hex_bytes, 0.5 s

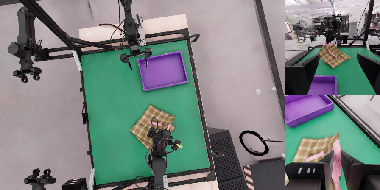R 124 1067 -73, 36 74 57, 89 -8 -45, 12. L -33 1005 277, 23 -2 -97, -97 3 -23, 79. Camera 1214, -1 99 12, 100 1 0

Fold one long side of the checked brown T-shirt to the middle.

A264144E46F49096DFFFF800800800800800800000
